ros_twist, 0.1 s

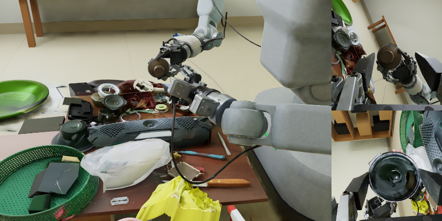R 374 -144 211, 68 72 -12, -9 -7 -99, 71. L 360 -16 240, 47 -88 3, -39 -18 90, 58. Camera 465 834 613, -10 -86 -49, -99 12 0

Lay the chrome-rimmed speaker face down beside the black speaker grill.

right_twist: {linear: {x: -0.005, y: 0.003, z: -0.002}, angular: {x: 0.00, y: -0.06, z: -0.03}}
right_gripper: {position: 0.056}
left_twist: {linear: {x: -0.012, y: -0.025, z: 0.007}, angular: {x: -0.10, y: 0.09, z: -0.03}}
left_gripper: {position: 0.057}
